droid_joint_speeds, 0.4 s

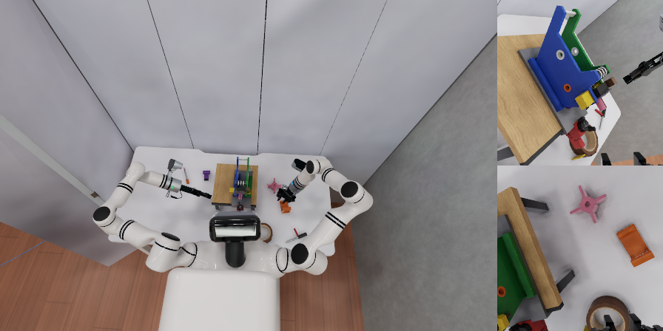R joints 84 45 1 85 -36 55 37, 321 -185 237, -5 31 -95, -33 -90 -28, 21. L joints -28 -54 -65 -78 -142 78 211, 293 164 307, -2 -82 -58, -48 -50 72, 29. Camera -178 -48 1465, 48 2 -88, 6 -100 0

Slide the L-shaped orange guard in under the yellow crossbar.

[0.31, 0.26, -0.56, 0.61, -1.20, -0.69, 0.24, 0.64, 0.00, 0.00, 0.00, 0.00, 0.00, 0.00, 0.00, 0.46]
